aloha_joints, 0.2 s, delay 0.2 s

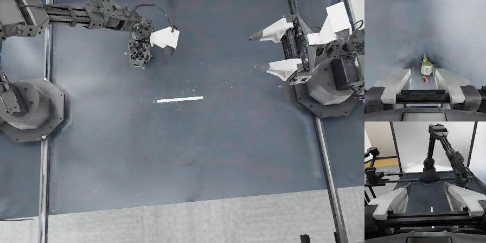R joints -1 -55 69 1 -17 0, -4 -176 312, -2 100 4, 100 2 -1, 62. L joints 25 21 18 2 49 38, 171 107 13, 1 -3 -100, -97 25 -2, 34. Camera -293 11 890, 24 -1 -97, -8 -100 -1
[0.432, 0.373, 0.318, 0.041, 0.852, 0.672, 0.55, -0.009, -0.960, 1.200, 0.013, -0.304, 0.000, 1.00]

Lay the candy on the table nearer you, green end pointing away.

[0.432, 0.373, 0.318, 0.041, 0.851, 0.672, 0.00, -0.009, -0.960, 1.200, 0.013, -0.304, 0.000, 1.00]
